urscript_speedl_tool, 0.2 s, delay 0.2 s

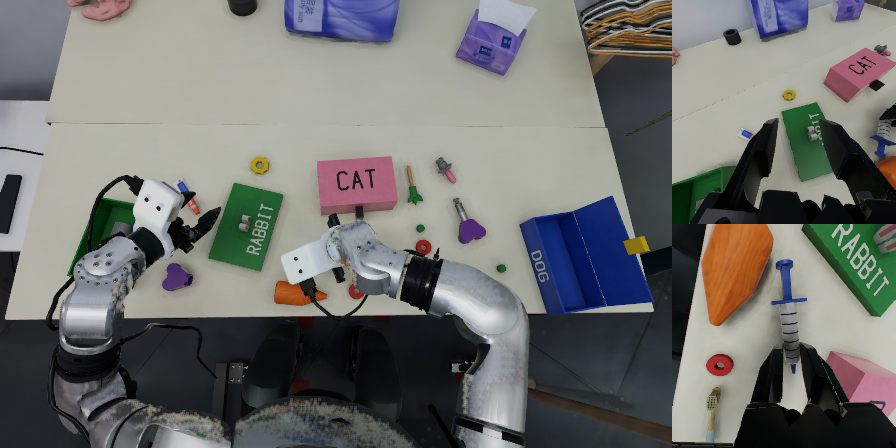R 1 651 132, -23 97 12, -39 -20 90, 17. L -193 553 187, 43 55 71, 85 0 -52, 45. Camera 691, 3 96 27, 100 -3 0

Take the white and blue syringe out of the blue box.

speedl(in_tool([0.032, 0.024, 0.028, 0.04, 0.03, -0.20]), a=5) # right
rq_move(255) # right
speedl(in_tool([0.000, 0.000, 0.000, 0.00, 0.00, 0.00]), a=5) # left
rq_move(115) # left
